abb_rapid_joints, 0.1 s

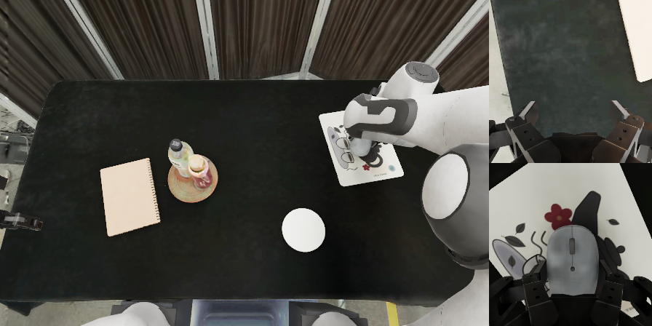R joints -15 29 3 -120 -3 149 -38, 569 -367 35, 0 0 -100, -29 -96 0, 59. L joints 24 -17 30 -159 14 143 -4, 237 543 149, 0 0 -100, 1 -100 0, 84. Camera 147 -12 854, 37 2 -93, 5 -100 0
T_ROB_R: MoveAbsJ [-15.1,29.1,3.3,-120.2,-3.0,149.2,-37.7], vmax, fine, tool0;
T_ROB_R: g_MoveTo 58.6;
T_ROB_L: MoveAbsJ [23.5,-16.8,29.7,-158.9,13.7,143.4,-4.2], vmax, fine, tool0;
T_ROB_L: g_MoveTo 84.5;

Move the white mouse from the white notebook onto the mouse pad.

T_ROB_R: MoveAbsJ [-15.0,30.2,3.0,-119.7,-3.2,149.9,-37.5], vmax, fine, tool0;
T_ROB_R: g_MoveTo 18.4;
T_ROB_L: g_MoveTo 84.8;
